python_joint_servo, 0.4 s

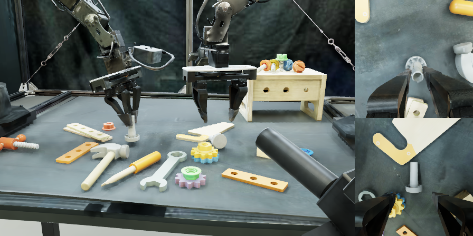R joints 5 9 24 -1 56 75, -39 -109 69, 1 2 -100, 38 -93 -1, 52. L joints -5 6 33 -6 31 13, -46 80 57, -9 -33 -94, -97 25 0, 13. Camera -755 -118 270, 95 13 -27, 13 -99 0
right.servo_j([0.089, 0.151, 0.411, -0.018, 0.976, 1.303])
right.gripper.move(0.052)
left.servo_j([-0.092, 0.112, 0.571, -0.113, 0.536, 0.231])
left.gripper.move(0.013)

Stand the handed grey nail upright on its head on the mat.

right.servo_j([0.100, 0.158, 0.423, -0.007, 0.968, 1.310])
left.servo_j([-0.093, 0.128, 0.582, -0.108, 0.517, 0.235])
left.gripper.move(0.000)
